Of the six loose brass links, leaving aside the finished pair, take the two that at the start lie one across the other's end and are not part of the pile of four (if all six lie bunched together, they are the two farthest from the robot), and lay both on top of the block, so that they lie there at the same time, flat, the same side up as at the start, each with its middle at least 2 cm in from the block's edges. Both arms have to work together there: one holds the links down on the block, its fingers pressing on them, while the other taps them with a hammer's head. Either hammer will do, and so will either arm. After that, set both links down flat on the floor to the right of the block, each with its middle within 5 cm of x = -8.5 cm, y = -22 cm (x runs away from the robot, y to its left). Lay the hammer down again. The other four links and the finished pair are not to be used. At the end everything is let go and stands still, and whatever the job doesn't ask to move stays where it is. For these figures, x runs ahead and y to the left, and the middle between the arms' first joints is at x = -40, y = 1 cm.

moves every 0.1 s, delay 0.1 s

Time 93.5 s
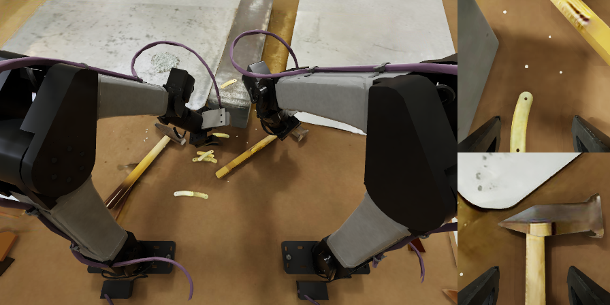C567 R540630327540587529560498420050 L492637321564577504503502400053

hold
R497503498 L499503500
R495507496 L497506500499500500500
R494512495 L497508500
R496516494 L498510501498500501500
R498518497 L499512500
R499518500 L500513500
R498517502503502501500 L500516498497501501500
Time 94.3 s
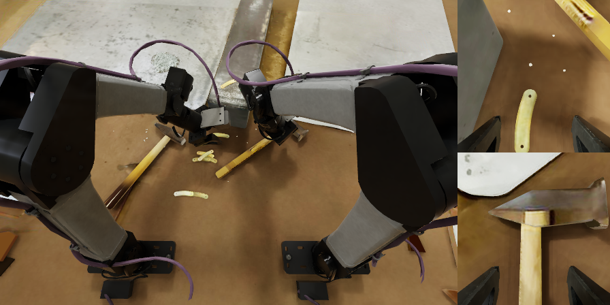C567 R539634325541587527561496421050 L491636322564576504504503400053

R498516502503502501500 L499517498496501501500
R498511502503502501500 L500518497496501501500
R499505502503501501500 L500518497496501501500
R499502502 L500516496497501501500
L500515496497501501500
